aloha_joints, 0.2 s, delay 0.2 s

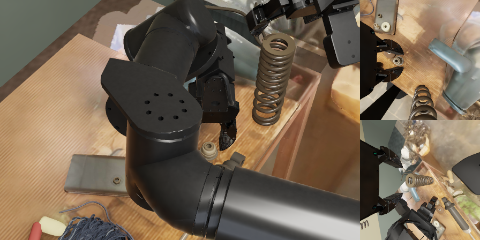R joints -144 -37 114 -149 -13 50 83, 346 -148 238, 40 -31 -86, 61 79 0, 87. L joints -98 16 -101 -86 135 69 42, 393 -7 25, 5 -8 -100, -83 -56 0, 43. Camera 83 561 885, 35 -53 -78, -84 -55 0
[-1.707, 0.277, -1.770, -1.509, 2.362, 1.210, 0.730, 0.41, -2.505, -0.650, 1.996, -2.608, -0.218, 0.872, 1.453, 0.83]

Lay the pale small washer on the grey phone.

[-1.683, 0.277, -1.772, -1.506, 2.334, 1.201, 0.719, 0.42, -2.505, -0.650, 1.996, -2.608, -0.218, 0.872, 1.453, 0.84]
